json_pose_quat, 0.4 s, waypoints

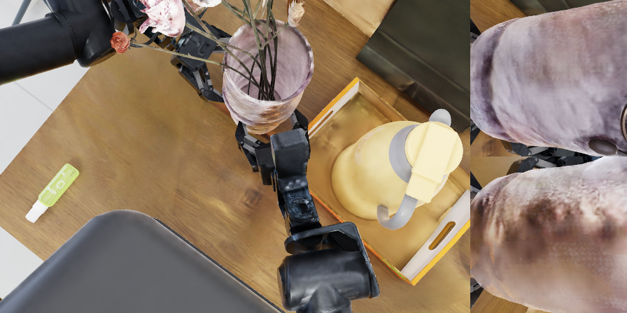R 370 90 123, 60 69 -41, 76 -65 0, 81. L 393 166 128, 8 -91 -41, -100 -9 0, 80. Camera 162 6 902, 15 11 -98, 59 -81 0
{"right": {"position": [0.370, 0.090, 0.123], "rotation": [0.225, -0.762, -0.351, -0.495], "gripper": 0.081}, "left": {"position": [0.393, 0.166, 0.128], "rotation": [0.366, 0.619, -0.567, 0.401], "gripper": 0.080}}

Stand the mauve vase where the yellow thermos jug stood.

{"right": {"position": [0.246, 0.085, 0.127], "rotation": [0.239, -0.753, -0.371, -0.489], "gripper": 0.077}, "left": {"position": [0.262, 0.156, 0.128], "rotation": [0.364, 0.628, -0.554, 0.408], "gripper": 0.077}}
